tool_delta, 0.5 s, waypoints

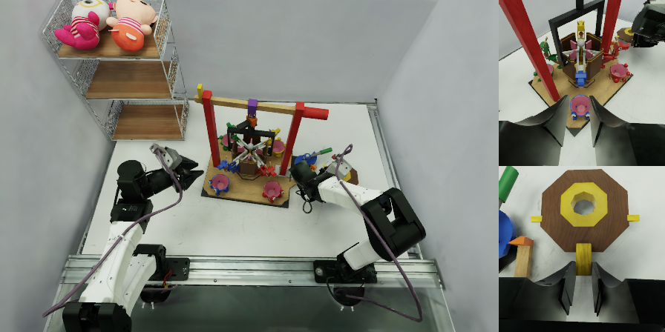R 312 902 445, 64 56 52, 64 -1 -77, 20. L -140 718 414, 80 9 60, 60 0 -80, 29. Camera 953, 2 86 51, 100 -3 0

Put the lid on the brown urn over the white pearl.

R549503482500500501480 L500500500500500499501
